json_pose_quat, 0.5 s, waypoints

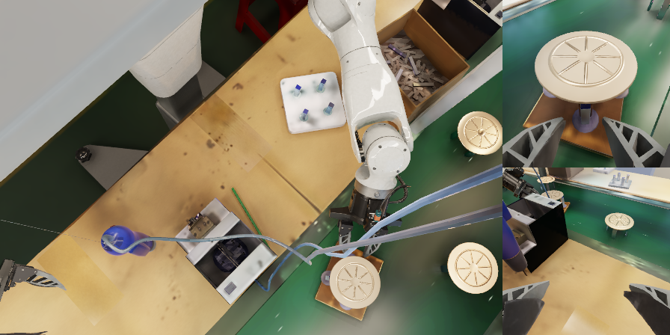R 255 -498 217, 68 43 -60, 52 -85 -2, 79. L 598 -11 43, 45 -60 -66, -80 -60 0, 37. Camera 457 -199 968, -17 17 -97, 72 70 0
{"right": {"position": [0.255, -0.498, 0.217], "rotation": [0.130, -0.863, -0.236, -0.428], "gripper": 0.079}, "left": {"position": [0.598, -0.011, 0.043], "rotation": [0.183, 0.815, -0.411, 0.366], "gripper": 0.037}}

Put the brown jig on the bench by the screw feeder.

{"left": {"position": [0.606, -0.021, 0.040], "gripper": 0.036}}
